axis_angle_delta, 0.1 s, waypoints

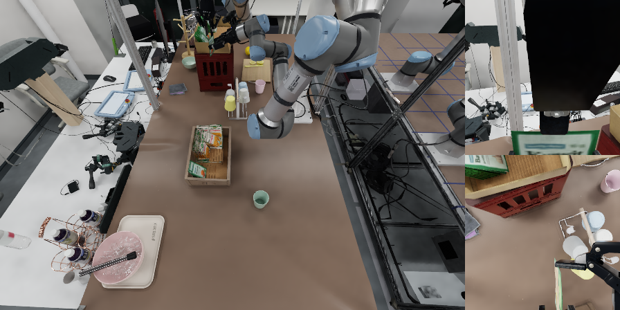R 541 -19 519, 1 0 -100, -96 28 -1, 25. L 532 -18 462, 86 -25 -44, -28 -96 0, 75. Camera 382 1113 1013, 2 -57 -82, -100 -3 -1

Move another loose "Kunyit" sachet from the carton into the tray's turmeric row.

right position: 0.0 0.0 -2.0; rotation: -0.31 0.90 0.30 0.8; gripper: 2.5
left position: 0.0 -0.1 0.0; rotation: 0.66 0.75 -0.03 0.6; gripper: 4.9
